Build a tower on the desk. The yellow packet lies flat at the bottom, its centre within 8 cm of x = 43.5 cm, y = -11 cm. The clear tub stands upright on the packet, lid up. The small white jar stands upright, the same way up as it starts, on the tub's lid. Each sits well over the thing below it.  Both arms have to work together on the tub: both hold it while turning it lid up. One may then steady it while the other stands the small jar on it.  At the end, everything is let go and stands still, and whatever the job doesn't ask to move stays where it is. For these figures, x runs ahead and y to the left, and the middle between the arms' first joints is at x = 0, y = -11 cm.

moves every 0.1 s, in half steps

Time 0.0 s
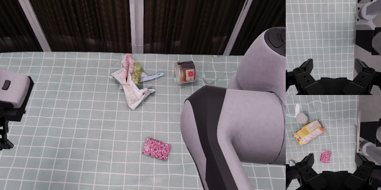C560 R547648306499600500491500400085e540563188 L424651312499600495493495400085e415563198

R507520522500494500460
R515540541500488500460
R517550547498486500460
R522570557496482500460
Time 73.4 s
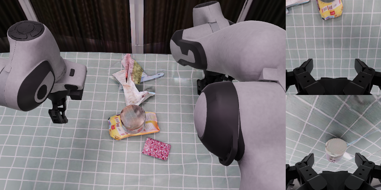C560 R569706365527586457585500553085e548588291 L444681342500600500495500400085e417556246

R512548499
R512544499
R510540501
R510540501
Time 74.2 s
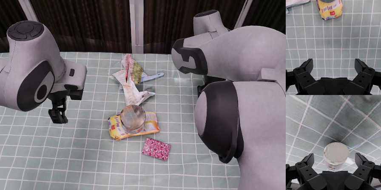C560 R570712363527586457585500553085e549590292 L444681342500600500495500400085e417556246

R506526506
R506522506
R506522508
R506520506
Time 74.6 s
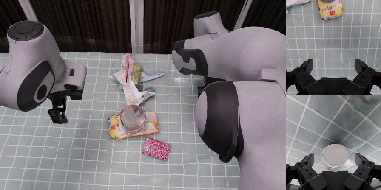C560 R571713364527586458585500553085e549590292 L444681342500600500495500400085e417556246

R504516504
R500508502
hold
R496496502
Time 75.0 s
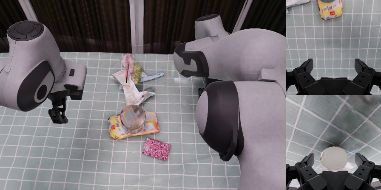C560 R572716363527587458585500553085e549591293 L444681342500600500495500400085e417556246

R496494504
R498494502
R500494502
R502494502
R502494502
R500494502
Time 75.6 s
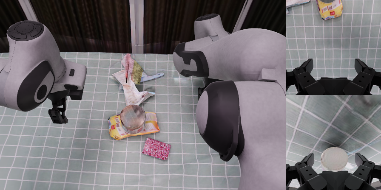C560 R571715364526587458585500553085e550591293 L444681342500600500495500400085e417556246

R500496500
hold
hold
hold
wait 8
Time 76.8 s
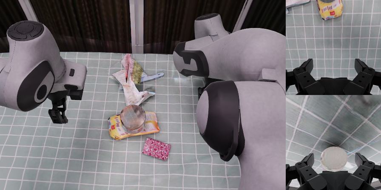C560 R571715364526587458585500553085e550591293 L444681342500600500495500400085e417556246

R500498500500498500460
R500500500500498500460
R500500500498498500460
R500500498498498500460
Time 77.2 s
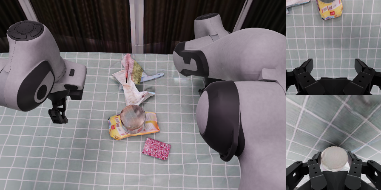C560 R571715364527587458585500553052e550591292 L444681342500600500495500400085e417556246

R500500500500500500460
R500502500500500500460
R500502500500500500460
R500502500500500500460
